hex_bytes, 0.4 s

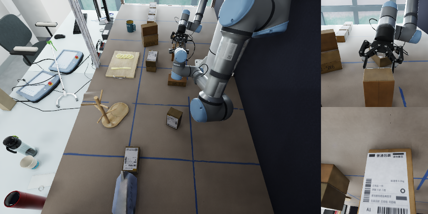R 159 876 1272, -27 48 -83, 96 11 -24, 88. L 150 798 1092, 5 50 86, 100 -1 -5, 87. Camera 1003, 1 82 57, 100 -1 0

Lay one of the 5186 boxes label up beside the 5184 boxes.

7FC8268BA63080380E000800800800800800800000
